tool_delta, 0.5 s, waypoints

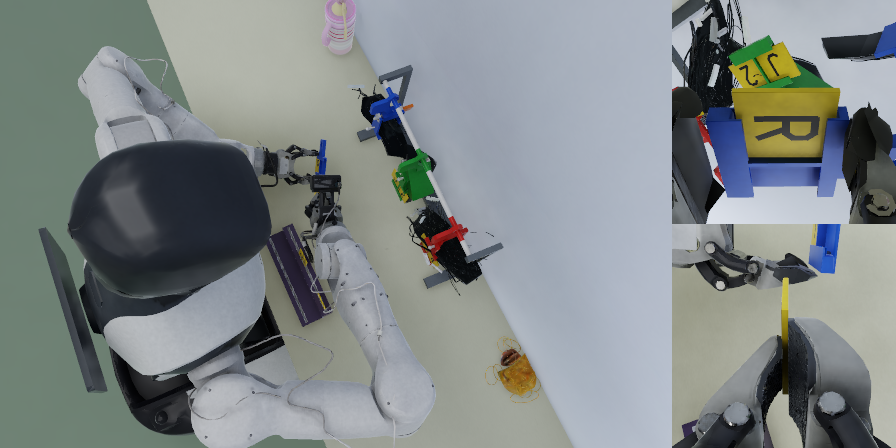R -38 1135 370, -22 57 79, 97 23 9, 2. L -49 1214 482, 94 33 6, 11 -46 88, 60. Camera 1330, 1 97 25, 100 -1 0

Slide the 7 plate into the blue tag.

R534525509499512508498 L500500500500500500460
